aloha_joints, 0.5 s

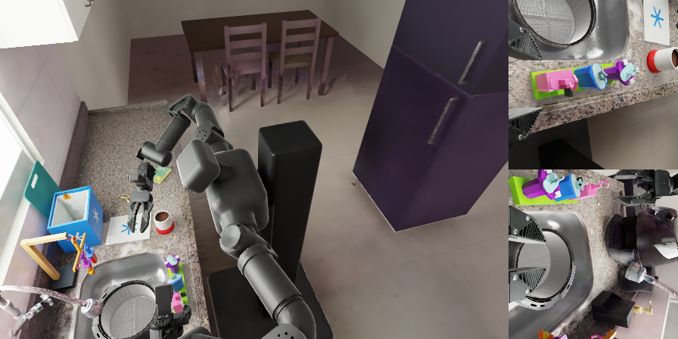R joints -56 -89 81 -128 -57 -2 28, 361 -118 164, 24 87 -42, 97 -26 1, 30. L joints 118 74 101 -137 36 5 -56, 238 227 142, -6 -65 -76, -99 12 -2, 59. Camera 96 690 1164, -19 -70 -69, -96 26 0
[2.064, 1.294, 1.761, -2.394, 0.624, 0.083, -0.985, 0.54, -0.970, -1.555, 1.422, -2.237, -1.001, -0.036, 0.495, 0.28]

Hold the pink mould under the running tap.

[2.030, 1.567, 1.830, -2.247, 0.455, -0.013, -1.250, 0.54, -0.970, -1.555, 1.422, -2.237, -1.001, -0.036, 0.495, 0.28]
